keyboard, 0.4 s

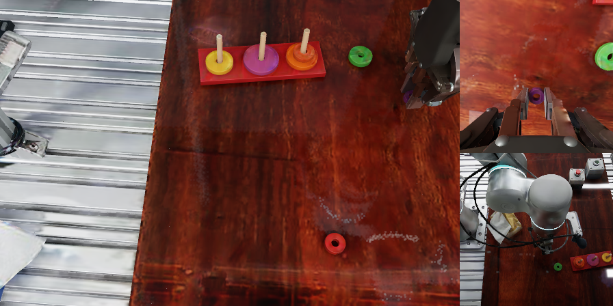R 250 521 357, 1 100 0, -10 0 99, 19. Camera 557, 0 89 45, 100 -1 0

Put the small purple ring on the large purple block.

> a49 r41 w20 x19
